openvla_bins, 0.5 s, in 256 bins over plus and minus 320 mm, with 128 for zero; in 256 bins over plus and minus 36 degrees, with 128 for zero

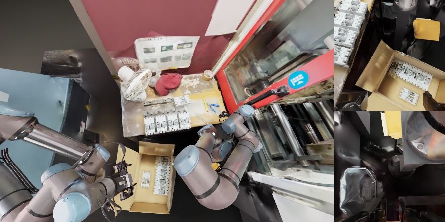R 457 137 953, -1 45 89, -99 11 -7, 22. L -175 320 598, 26 20 95, 35 89 -28, 88. Camera 974, 8 -33 -94

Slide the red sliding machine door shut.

106 87 89 143 134 76 64 128 128 128 128 128 128 255
